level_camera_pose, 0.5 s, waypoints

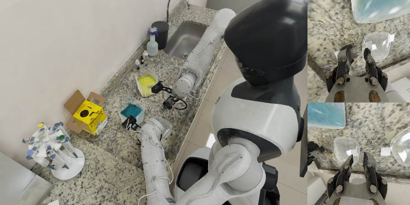R 62 908 635, -42 91 2, 53 23 82, 30. L -50 938 485, -16 89 43, 64 -24 73, 32. Camera 996, 0 80 60, 100 0 0
R516727409458591502553523582030 L487734371484589543564476573032

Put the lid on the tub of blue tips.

R515734407449586501555532577030 L490737374485585550561468573030
